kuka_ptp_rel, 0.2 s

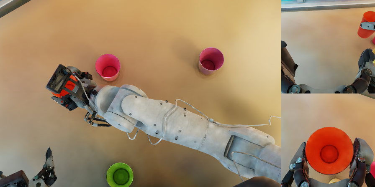R joints -50 -89 50 -74 -71 10 40, 592 63 175, 75 43 -50, 48 -88 -2, 86. L joints 102 -80 -91 -122 78 -3 -26, 458 243 231, 95 -14 -26, -14 -99 2, 120. Camera 242 32 1184, 20 -13 -97, -56 -83 0

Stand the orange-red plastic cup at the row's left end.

R: PTP_REL {A1 1.65, A2 -0.33, A3 -2.25, A4 1.51, A5 0.83, A6 1.29, A7 -0.28}
R: GRIP(44.7)
